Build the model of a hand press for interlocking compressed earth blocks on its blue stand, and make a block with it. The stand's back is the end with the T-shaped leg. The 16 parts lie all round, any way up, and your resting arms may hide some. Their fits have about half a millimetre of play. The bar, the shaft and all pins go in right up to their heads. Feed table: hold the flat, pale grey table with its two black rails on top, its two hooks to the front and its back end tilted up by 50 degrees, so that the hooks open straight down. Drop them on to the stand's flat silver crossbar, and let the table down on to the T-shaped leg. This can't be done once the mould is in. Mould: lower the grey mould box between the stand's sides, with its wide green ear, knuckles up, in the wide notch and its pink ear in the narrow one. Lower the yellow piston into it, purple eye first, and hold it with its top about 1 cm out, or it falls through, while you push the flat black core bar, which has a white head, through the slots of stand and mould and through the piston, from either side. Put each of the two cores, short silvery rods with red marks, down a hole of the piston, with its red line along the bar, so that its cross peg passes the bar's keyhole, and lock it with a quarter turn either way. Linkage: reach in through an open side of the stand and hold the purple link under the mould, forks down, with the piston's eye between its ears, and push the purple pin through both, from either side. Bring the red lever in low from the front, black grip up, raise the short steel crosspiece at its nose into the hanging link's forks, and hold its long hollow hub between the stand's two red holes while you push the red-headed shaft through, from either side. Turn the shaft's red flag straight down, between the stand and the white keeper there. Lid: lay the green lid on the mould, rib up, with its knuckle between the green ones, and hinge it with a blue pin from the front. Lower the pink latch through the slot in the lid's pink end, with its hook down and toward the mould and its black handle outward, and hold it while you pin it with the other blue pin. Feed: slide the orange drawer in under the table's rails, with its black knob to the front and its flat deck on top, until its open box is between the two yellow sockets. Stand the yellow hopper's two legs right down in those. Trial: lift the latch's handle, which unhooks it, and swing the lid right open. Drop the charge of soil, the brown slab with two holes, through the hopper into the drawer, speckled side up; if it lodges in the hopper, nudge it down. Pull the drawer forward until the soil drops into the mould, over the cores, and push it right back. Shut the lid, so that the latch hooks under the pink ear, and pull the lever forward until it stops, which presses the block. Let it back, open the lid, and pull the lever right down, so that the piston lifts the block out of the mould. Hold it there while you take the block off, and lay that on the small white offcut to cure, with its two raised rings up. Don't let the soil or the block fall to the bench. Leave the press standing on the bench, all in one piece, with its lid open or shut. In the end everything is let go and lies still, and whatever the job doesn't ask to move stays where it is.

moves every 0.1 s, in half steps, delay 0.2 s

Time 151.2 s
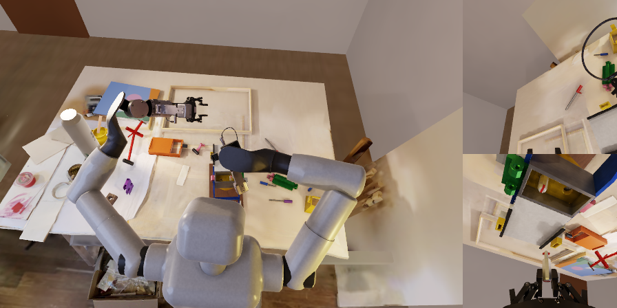C556 R494727404483580558411512456011e580665339 L482697433580545541498569428032e388711354

R504528478484528503490e466472485
R504524480486524503490e468468481
R507514487492520501490
R505512491492516501490
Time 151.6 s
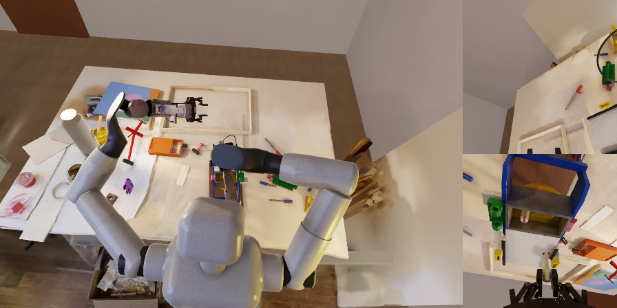C556 R495734397492587548403504476011e573661338 L482697433580545541498569428032e388711354

R501512492492512503490
R501512494494512503490e480482484
R503514492494512501490e476478482
R504506498498510498490
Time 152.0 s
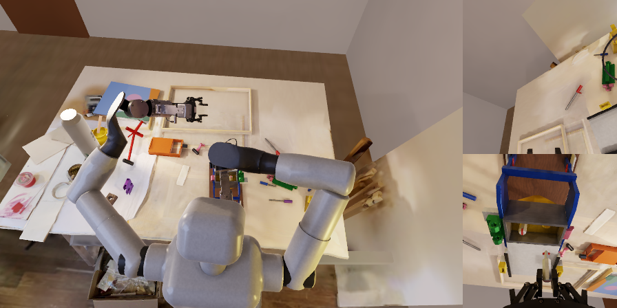C556 R495737394495590543401501487011e570659337 L482697433580545541498569428032e388711354

R502506498496508500490
R501508494496508502490
R502506498498506502490e491492493
R502506500e491492493
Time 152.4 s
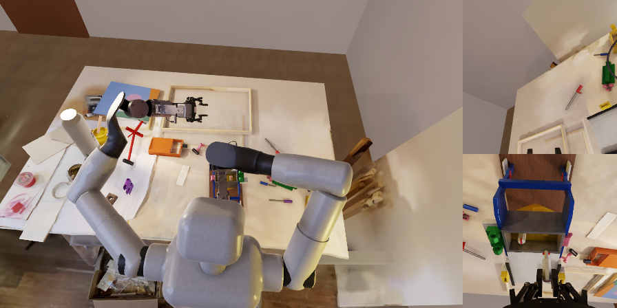C556 R495738393498591540400500493011e567656335 L482697433580545541498569428032e388711354

hold
hold
hold
R500506502
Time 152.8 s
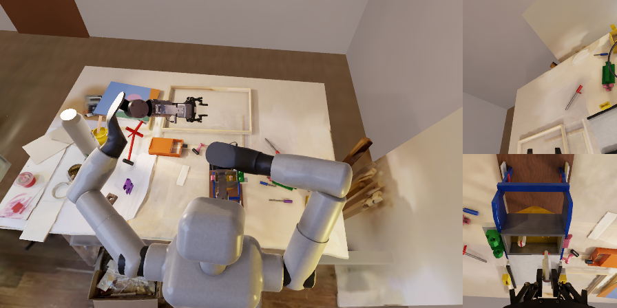C556 R496739392498592540400500495011e566656334 L482697433580545541498569428032e388711354

R500510502
R502518502
R502524500
R502520500
R500516500
